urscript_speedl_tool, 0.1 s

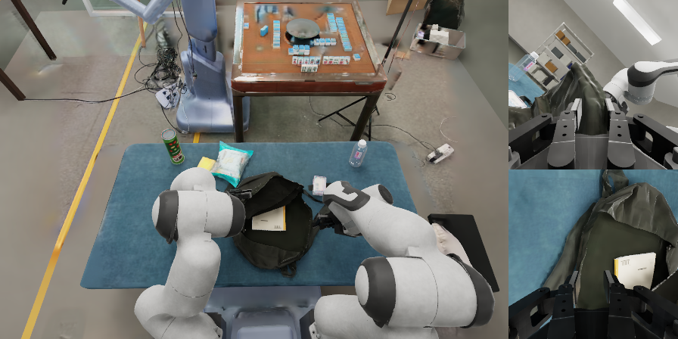R 254 1094 440, -46 89 4, -89 -46 1, 29. L -31 988 524, 98 -19 8, -8 -70 -71, 27. Camera 1226, 0 84 54, 100 0 0

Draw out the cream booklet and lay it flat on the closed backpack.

speedl(in_tool([-0.006, 0.007, 0.028, -0.03, -0.06, 0.17]), a=5) # right
rq_move(182) # right
speedl(in_tool([0.000, 0.000, 0.000, 0.01, -0.03, 0.01]), a=5) # left
rq_move(255) # left
